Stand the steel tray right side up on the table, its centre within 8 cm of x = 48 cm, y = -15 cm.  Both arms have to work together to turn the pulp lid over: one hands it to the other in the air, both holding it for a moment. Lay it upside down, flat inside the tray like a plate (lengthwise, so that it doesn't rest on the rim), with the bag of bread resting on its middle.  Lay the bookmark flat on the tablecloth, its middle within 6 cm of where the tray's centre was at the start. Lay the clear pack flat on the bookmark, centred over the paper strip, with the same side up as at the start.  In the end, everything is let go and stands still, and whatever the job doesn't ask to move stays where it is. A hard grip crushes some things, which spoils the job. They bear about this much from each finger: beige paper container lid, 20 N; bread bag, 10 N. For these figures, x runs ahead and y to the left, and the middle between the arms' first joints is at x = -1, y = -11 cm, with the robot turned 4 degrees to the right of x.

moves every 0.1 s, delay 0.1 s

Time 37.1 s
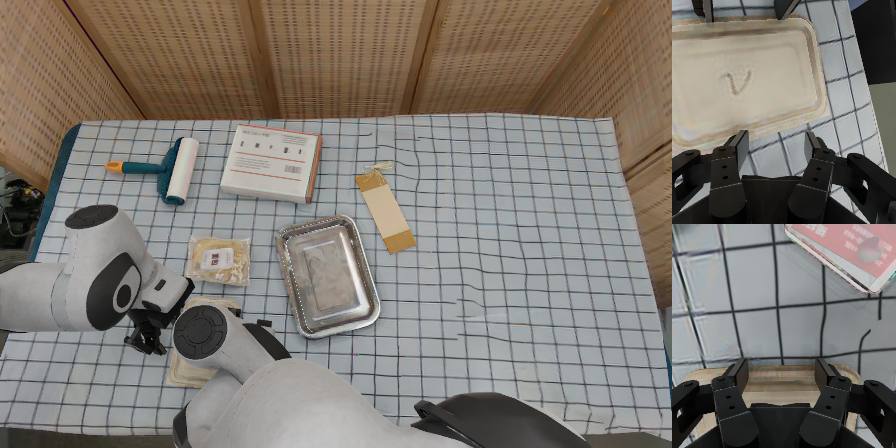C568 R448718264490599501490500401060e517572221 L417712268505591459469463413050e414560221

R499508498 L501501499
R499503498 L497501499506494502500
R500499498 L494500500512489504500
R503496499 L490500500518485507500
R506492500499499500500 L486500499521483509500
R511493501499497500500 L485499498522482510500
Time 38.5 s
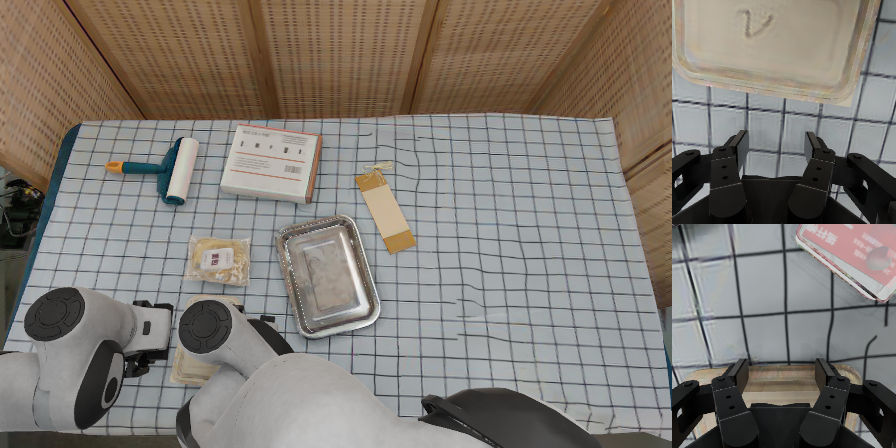C568 R449718266490599501491500400060e517572222 L408714266495600499505499400050e423555212

R510506497 L509515510503498496500
R510508497 L510514512502498496500
R510509497 L509513512502498496500
R510511497 L508512511502498496500
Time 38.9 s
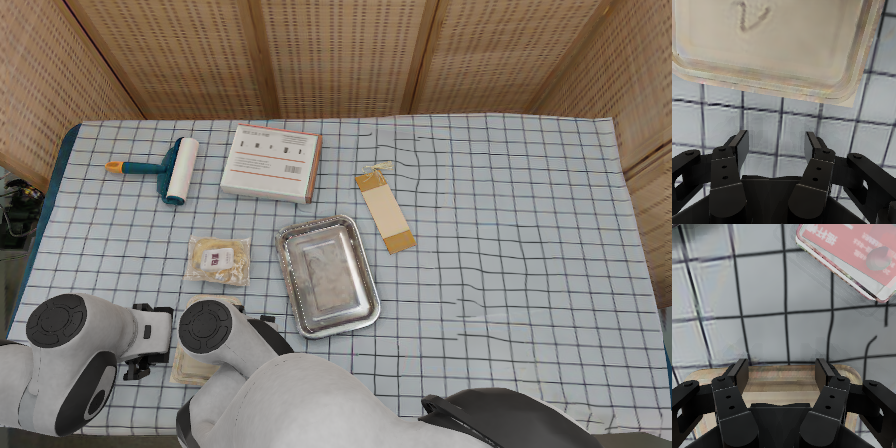C568 R449718266490599501491500400060e517572222 L408716265495600500506500400050e418557214

R510512497 L508512511502499497500
R510512497 L507512510502499497500
R510512497 L508512509502499497500
R510512497 L507510509502499497500
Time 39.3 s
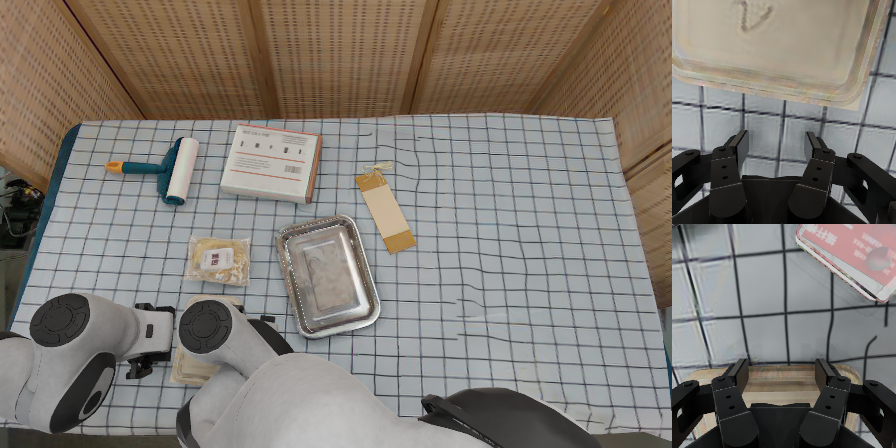C568 R449718266490599501491500400060e517572222 L408718266496600500506500400050e416558216

R510512497 L507509509502499497500
R507512497 L507507509502499497500
R504512497 L506507508502499497500
R501512498 L506506508502499497500
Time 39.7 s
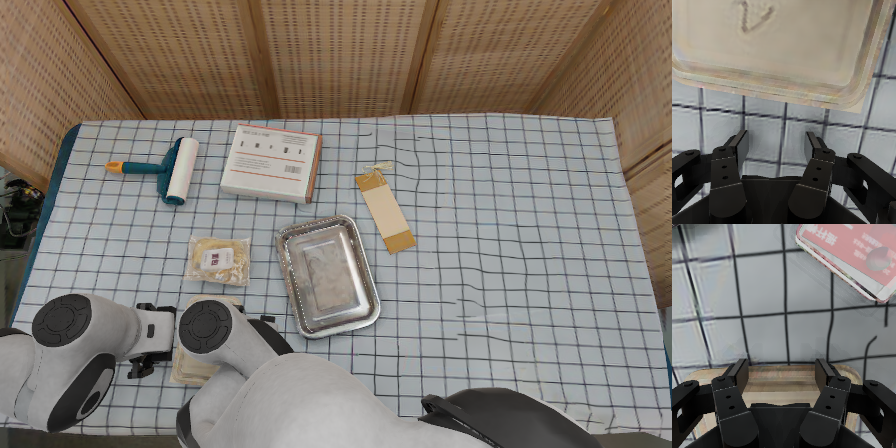C568 R449718266490599501491500400060e517572222 L409719266496600501506501400050e414559217

R498512498 L506506506
R495512498 L504505505
R492511498 L504504505
R490511498 L504503505
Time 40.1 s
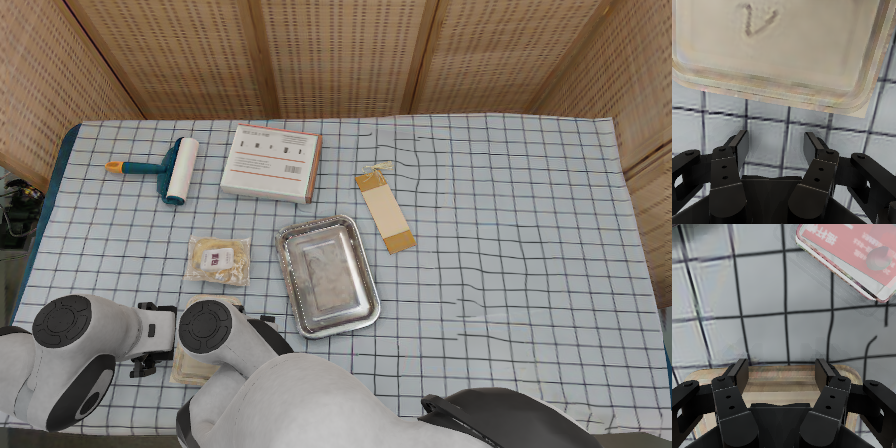C568 R449718266490599501491500400060e517572222 L409719267497600501507502400050e413559218

R488511498 L504503505
R488511498 L504503505
R487511498 L504503505
R491511498 L504503505
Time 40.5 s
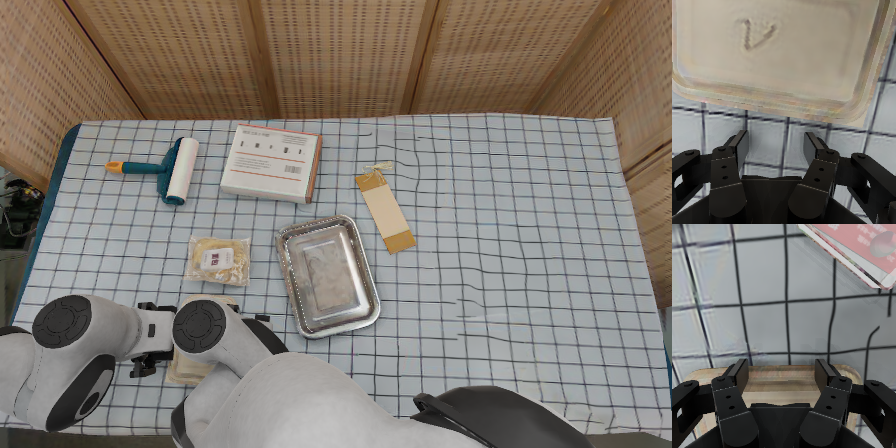C568 R446718266489599501492500400060e516573222 L409719267497600501507502400050e413559218

R494512498 L504503505
R497512498 L504503505
R498511497 L504503505
R498511497 L504503505
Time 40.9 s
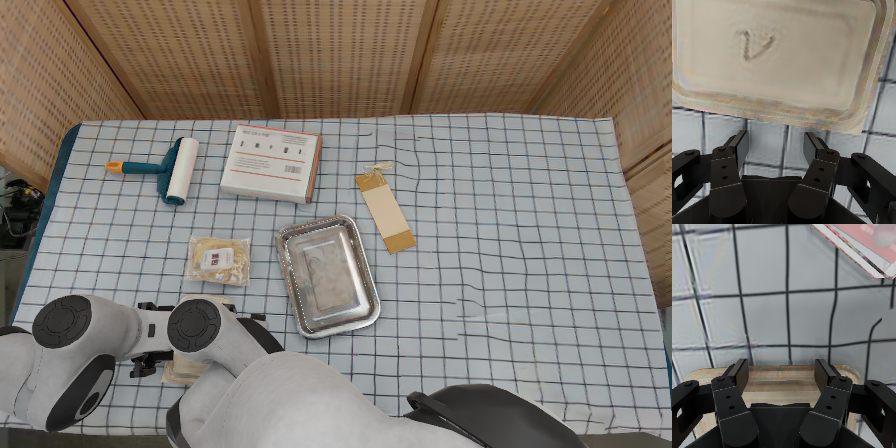C568 R445719266489599501492500400060e516573222 L409719267497600501507502400050e413559218

R498511497 L504503505
R498511497 L504503505
R499511497 L504503505
R499511497 L504503505
R499511497 L504503505
R499511497 L504503505
R499511497 L504503505
R499511497 L506503505
R499511497 L508502505
R499511497 L511500505499499496500
R499511497 L513498505498499494500
R499511497 L513495503497500493500
R498511497 L512493500497501494500
R498511496 L512492498497502495500
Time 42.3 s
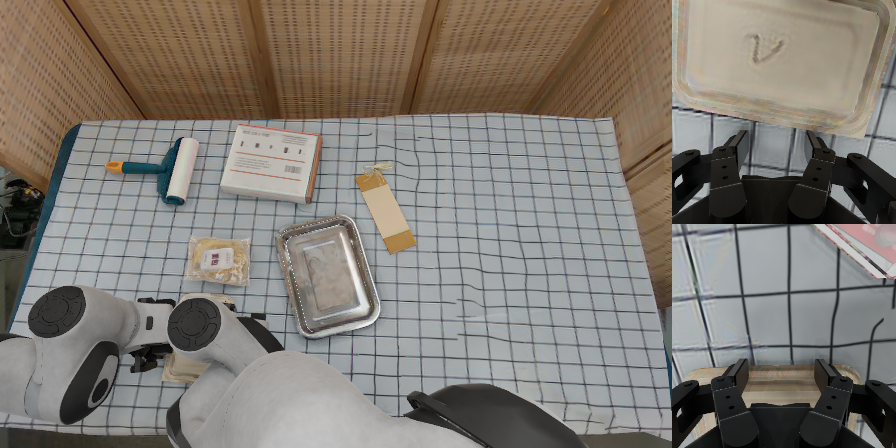C568 R445718267489599501492501400060e516573222 L410719269501600500509500400050e413559217

R497511495 L512490496496502496500
R497511494 L512491495493502497500
R497511494 L512492494489503497500
R496511494 L512494494487503497500
